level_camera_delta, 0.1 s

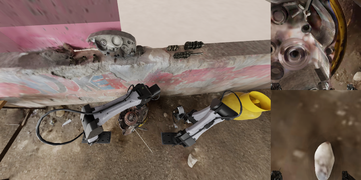R 447 934 163, -18 88 45, 96 6 27, 50. L 36 589 180, -2 99 15, 78 -8 62, 53. Camera 979, 0 90 44, 100 0 0

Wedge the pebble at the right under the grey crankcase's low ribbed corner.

R507520509503502495501 L521528503488503495499
